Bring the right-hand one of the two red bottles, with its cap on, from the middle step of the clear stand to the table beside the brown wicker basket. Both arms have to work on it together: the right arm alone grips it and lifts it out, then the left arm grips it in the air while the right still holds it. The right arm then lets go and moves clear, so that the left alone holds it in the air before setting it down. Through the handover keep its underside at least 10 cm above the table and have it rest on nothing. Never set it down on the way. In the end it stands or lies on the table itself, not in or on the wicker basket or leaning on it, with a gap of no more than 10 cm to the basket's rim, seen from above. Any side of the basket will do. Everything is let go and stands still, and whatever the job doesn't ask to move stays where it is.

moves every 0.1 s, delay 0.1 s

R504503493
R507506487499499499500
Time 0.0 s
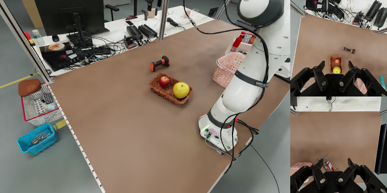C549 R729571634505600496578498563088e799526544 L515570470494600506561498580088e594526376

R514511474498498498500
R520514463498498498500
R525516454498497498500
R524513460499498498500
R525514459500498498500
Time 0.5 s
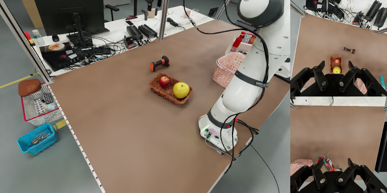C549 R732575626508599492576499564088e802525540 L515570470494600506561498580088e594526376

R526516459500498498500
R527519456500498498500
R523516463
R524517463501498499500
R525518461501498499500
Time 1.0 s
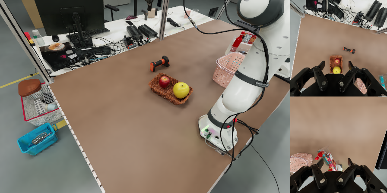C549 R739580613511599489574499567088e810522531 L515570470494600506561498580088e594526376

R527519457500498498500
R523516465
R524516464501498498500
R525517462
R527519459501498498500
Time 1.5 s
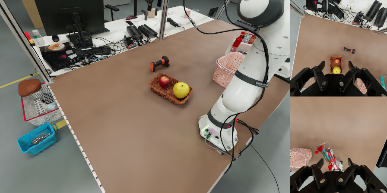C549 R745585600514598486572500569088e818522523 L515570470494600506561498580088e594526376

R523516466
R523517465501498499500
R524517463501498499500
R526519459501498498500
R522516465
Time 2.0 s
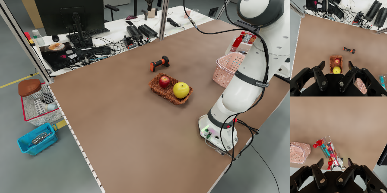C549 R752590588517597484570500571088e826523515 L515570470494600506561498580088e594526376

R523516463501499499500
R524517461500499499500
R526518457499499499500
R522515463
R522515460499499499500
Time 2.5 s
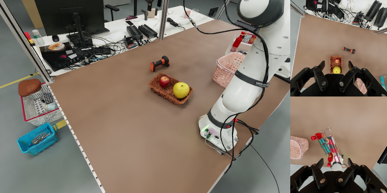C549 R759596576521596483568498574088e834526508 L515570470494600506561498580088e594526376

R523515458499499499500
R525517453498499499500
R521514461
R522515460499500500500
R523516458498499500500
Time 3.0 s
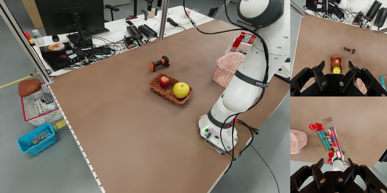C549 R765600564524595481566498576088e841529501 L515570470494600506561498580088e594526376

R525518454498499499500
R521515462
R521515462499500499500
R521515463499500500500
R520515463499500500500
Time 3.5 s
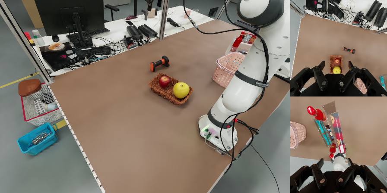C549 R773606551527594479563499577088e850535495 L515570470494600506561498580088e594526376

R519514467499500500500
R516512471
R514510476500500500500
R512508479
R510507482
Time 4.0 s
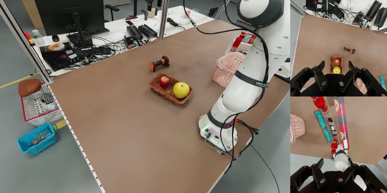C549 R778610542529593478562499579088e856541491 L515570470494600506561498580088e594526376

R509506484499501500500
R508505485
R507505485
R507505485
R506504487
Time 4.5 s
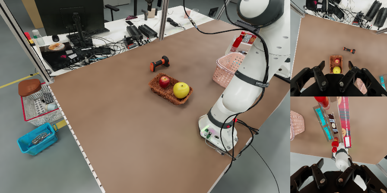C549 R780611538530593477561500579088e859543490 L515570470494600506561498580088e594526376

R505503490
R504502492
R504502493
R504502493
R503502494
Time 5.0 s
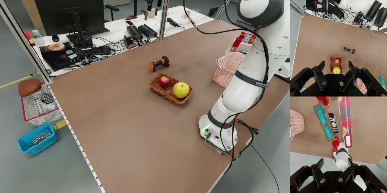C549 R780612537530593477561500579088e860545489 L515570470494600506561498580088e594526376

R503502495
R502501497
R501500498
hold
hold
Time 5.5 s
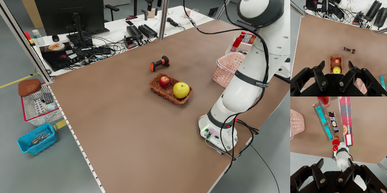C549 R781612535529593477562500578088e862546488 L515570470494600506561498580088e594526376

hold
hold
hold
R499507500499499500472
R498513500499499500472
R496526500500499500475
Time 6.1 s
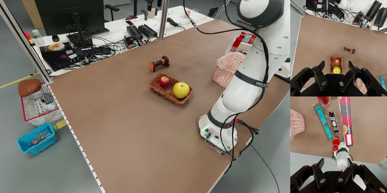C549 R781613535529593477562500578080e862547488 L515570470494600506561498580088e594526376

R493533501500499500485
R493531502
R494529502
R494525503
R493522503
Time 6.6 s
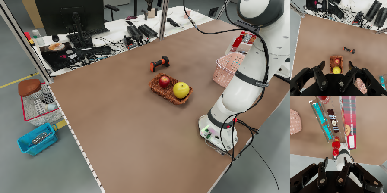C549 R781622534530592476563500578060e861546488 L515570470494600506561498580088e594526376

R493519502
R494516502
R494514502
R494513503
R494513503
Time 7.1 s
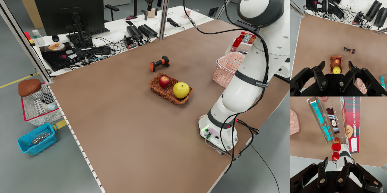C549 R781628534530592476563500578060e861546488 L515570470494600506561498580088e594526376

R495513503
R495510502
R495507502
R494504502
R494503503
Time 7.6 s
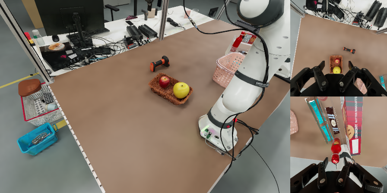C549 R781631534530592476563500578060e861545488 L515570470494600506561498580088e594526376

R494503503
R496503502500499501460
R497502501500499500460
R499501501500499500460
R500500500500499500460
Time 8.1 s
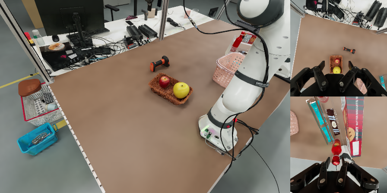C549 R780631535530593476562500578041e860544489 L515570470494600506561498580088e594526376

R500499500500500500465
R500499501500500501474
R500499501500500501474
R500499501500500501474
hold
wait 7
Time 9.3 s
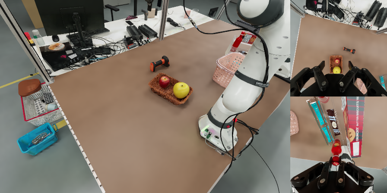C549 R779631535529593477562500579027e860544489 L515570470494600506561498580088e594526376

hold
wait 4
R501497499 L504501502501501500500
R501493499 L508503504502503500500
R501482499 L520507509506507501500
R501471499 L533511514509511501500
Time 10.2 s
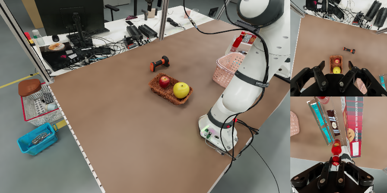C549 R779631535528593477562501578027e860545489 L516571471494600507561498579088e594526375

R501457499 L544513515511514501500
R501448500 L550514512512515502500
R501452501 L546512507511514502500
R495452503 L544512505510513502500
R489453503501502497490 L542512505510513502500
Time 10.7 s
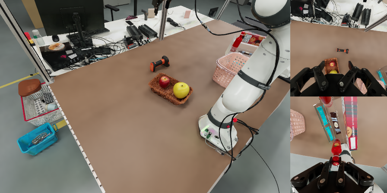C549 R779618534527593476562503578027e861546488 L528575480496598521573489567088e602523370

R484452504501503496490 L542513507511513502500
R473458503500506495490 L543513508511513502500
R462465502500509495490 L543513508511513502500
R455471500499511494490 L543512508511513502500
R449479499498512494490 L543512508512513502500
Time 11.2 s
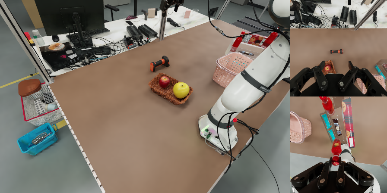C549 R772604534524594476566503575027e858542490 L542580485499594533583482553088e610522364

R445485500498514495490 L542512508512513502500
R442490501499514495490 L542512508512513502500
R441493501499515496490 L542512508511513503500
R440495500499516496490 L542511509511513503500
R440496500499517496490 L542511509511513502500
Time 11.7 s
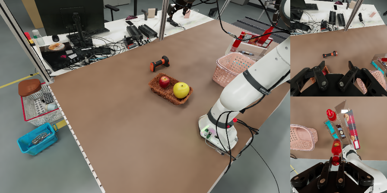C549 R755600534521594472577502564027e845533495 L556585491504589545591478536088e615521359

R440497500499518496490 L542511509512513502500
R440498500499518497490 L541511509512513502500
R439498499499518497490 L540511509512513502500
R439498499499519497490 L540510509511513502500
R439499499499519497490 L540509509511513502500
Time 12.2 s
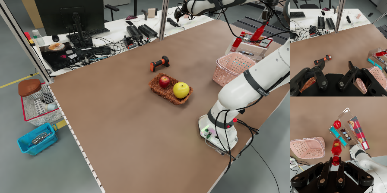C549 R736599534515593467589502546027e832527501 L570590497511582556596476517088e617522356

R439499498499519497490 L540509509511513502500
R440500498498519497490 L539509509512513502500
R439500498498520497490 L539509510512513502500
R439500497498520497490 L538509510512513501500
R439500497498520497490 L537510511511513501500
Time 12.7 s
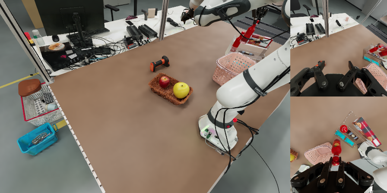C549 R720599535507593465596502526027e823524507 L583594502518575563597477499088e617522355

R439501497498520498490 L536511513511513501500
R439501496498520498490 L536512514511512502500
R439501496497519498490 L536513516511512502500
R439501496497519498490 L536513516511513502500
R438501496497519498490 L536513516511513502500
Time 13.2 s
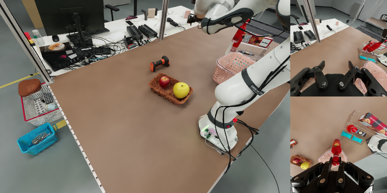C549 R699598536498594465600502500027e812522515 L599598508529566570596480478088e615521357

R438502496497518498490 L535512517511513502500
R438503496497517497490 L534511518511512501500
R439503497497517497490 L535510520511512501500
R439504498498516497490 L535509522511512501500
R439505498498515497490 L536508523511513501500
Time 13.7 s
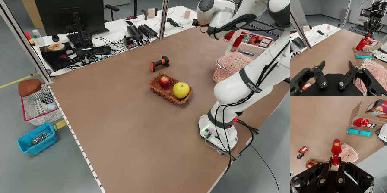C549 R680598537489593465597503477027e802523523 L612604512540557572591486461088e614522362

R439505497498515497490 L537508524511513501500
R440505495498513498490 L536507524511513501500
R443506494498511498490 L534506523511512500500
R449506494498509498490 L530505521510511500500
R455506493498508498490 L526504518508509500500
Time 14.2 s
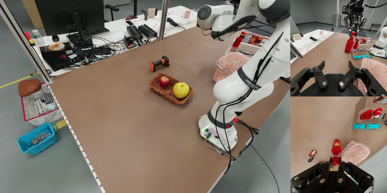C549 R663597538484593467592503462027e791526532 L625608518550550571584493446088e612523370

R462506493498507498490 L522502516507507500500
R467506492498505498490 L519500514506506499500
R472507492499504498490 L517499512505505499500
R475507492499504498490 L515498511504504499500
R478507491499503498490 L514498510504503499500
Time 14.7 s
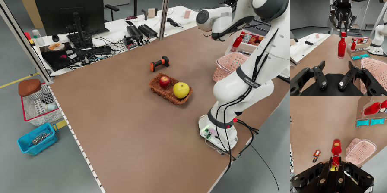C549 R653597539481593467590502456027e784530537 L630611521555546570579498439088e611524375

R479508491499503498490 L514498510504503499500
R480508491499503498490 L513498509504503499500
R481508491499503498490 L512498509503503499500
R484509491499502498490 L510498508503503499500
R486509491499502498490 L508497507502502498500
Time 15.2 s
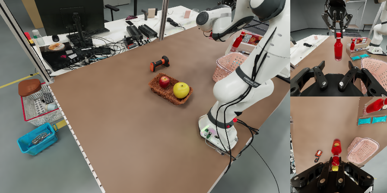C549 R649597539481592467589502454027e781531539 L633611522557544569577500437088e611524377

R489509491499502497490 L507496506
R490509491499502497490 L506496506
R491509491 L505496506
R492509491 L505496505
R494508492 L504497505
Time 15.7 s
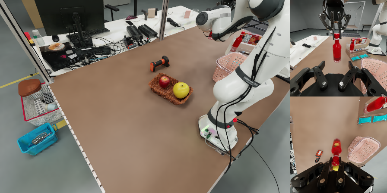C549 R648597539481592467588502453027e779532540 L634611523558543569577500436088e611524378

R496506495 L503498503
R499502498 L502499502
hold
R503498501
R503498501
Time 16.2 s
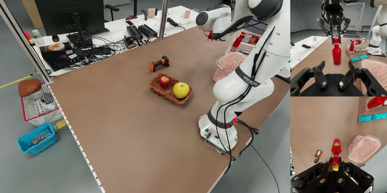C549 R646599537482592466588500452027e776534540 L635610524559542569576500436088e611525379

R503499500
R502500500
R502500500
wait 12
R501501500
L505503505
L510505512
L518510523
L522514532
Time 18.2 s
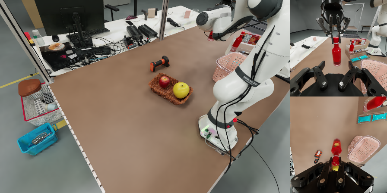C549 R646599537482593467588499452027e777534540 L637611524559542569576499435088e611525380

L521515534
L519516535
L516514532
L513511529
L511509526
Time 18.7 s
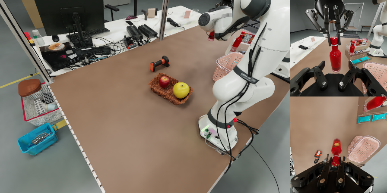C549 R646599537482593467588499452027e777534540 L644615533560542568575499434088e611528389

L509508522
L507506519
L505505515
L504505514
L504505514
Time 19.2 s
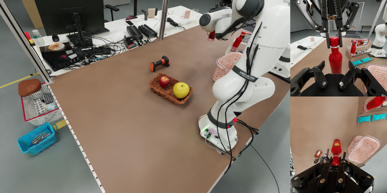C549 R646599537482593467588499452027e777534540 L648616538560542568575499434088e611531394

L505505514
L505505514
L504504512
L502503510
L501503508
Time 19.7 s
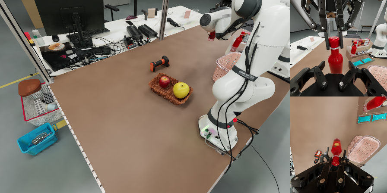C549 R646599537482593467588499452027e777534540 L649617540560542568575499434088e611532396

L500502507
L500502506
L499501504
L498500502500499500460
L498500501500500500460
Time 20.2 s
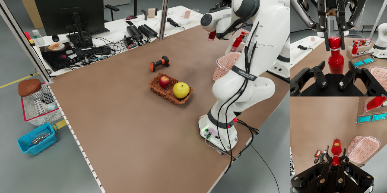C549 R646599537482593467588499452027e777534540 L650618542558542569576500436087e612533398

L498499500500500500460
L499499499500500500460
L499500499500500500460
L500500498500500500460
L500500498500500500460
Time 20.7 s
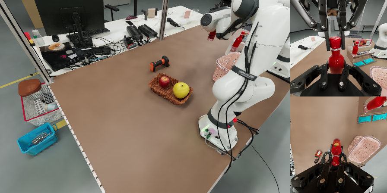C549 R646599537482593467588500452027e777534540 L649618542558542570577500436052e611533398

L500500498500500500460
L500500498500500500460
hold
hold
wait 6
R500500499500500500540
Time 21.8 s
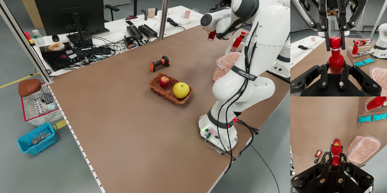C549 R646599537482593467588500452027e777534540 L650618542558542570577500436052e611533398

R500500499500500500540
R500500499500500500540
R500500500500500500540
R500500501500500500540
R500500501500500500533
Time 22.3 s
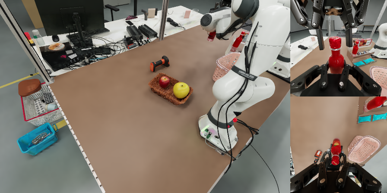C549 R646599537482593467588500453061e777534540 L649618542558542570577500436052e611533398

R500500501500500500523
R500500501500500500514
hold
hold
hold
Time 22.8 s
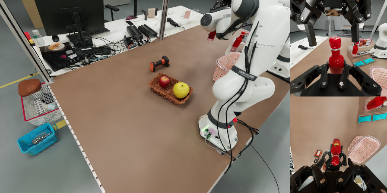C549 R646599537482593467588500453089e777533540 L649618542558542570577500436052e611533398

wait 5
R502493502
R503487503
R511475507 L496500498
R519465511 L493500496
R523461512 L490500495
R530465515 L481499489
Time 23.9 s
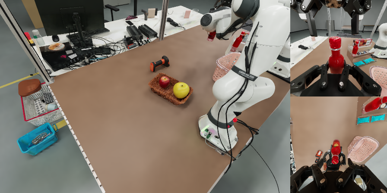C549 R649594539482593467588500452089e779532539 L649618541558542570577500436052e611532397

R536472517 L473499483
R538480517 L470498480
R542488517 L464498476
R544493516 L462498473
R546495516 L460499470501503501490
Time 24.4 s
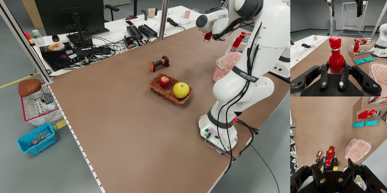C549 R660584547482593467588500452089e787528536 L638618537557542571578499438052e609530393

R536497511 L471499475501503501490
R537497511 L471498475500503501490
R538497511 L470498474500503501490
R542497513 L465498472
R535497510 L472498477
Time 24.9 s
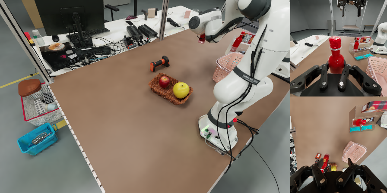C549 R672583553482593467588500452089e795525532 L625618529557542571578500437052e607527386

R531497508 L471498476
R528497506 L470498475
R527497506 L465498473
R521497504 L472498478
R517497502 L470498477
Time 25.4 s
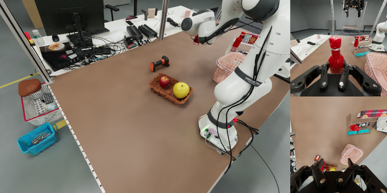C549 R682582558482593468587500452089e801523527 L612618521557542571578500437052e606525381

R513498500 L470498476
R512498499 L465499473
R510498498 L472498478
R507498498 L471498477
R505497497 L470498477
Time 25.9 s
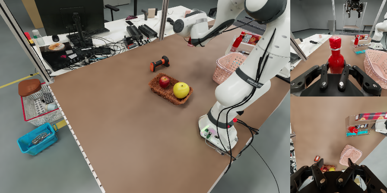C549 R685582560482593468587500451089e804523526 L601618513557542571578499437052e604524377

R504497497 L465498474
R504498497 L472498479
R504498497 L470498478
R503498498 L469499477
R502498498 L465499474
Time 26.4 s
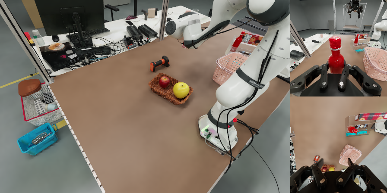C549 R686582559482593467588500452089e804523525 L588618505557542571578499437052e602524374

L472499479
L470499478
L469499477
L464499474
L470499480
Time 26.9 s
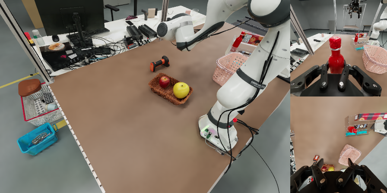C549 R687581559482593467588500453089e804523525 L576618497557542571578499437052e600524372

L468498480
L467498480
L462498478
L468498484
L465499484
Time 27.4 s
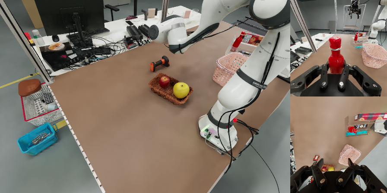C549 R687581559482593467588500453089e804523525 L564618488557541571578500438052e598524370

L463501483500503501490
L457503481499503501490
L464505486499503501490
L462506485499503501490
L460507484499504501490
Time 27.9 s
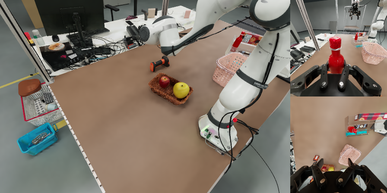C549 R687581559482593467588500453089e804523525 L552616480556541572579500438052e595524370

L455508481498504500490
L462508486498504500490
L461510485498504501490
L460512484498504501490
L455513480498504501490
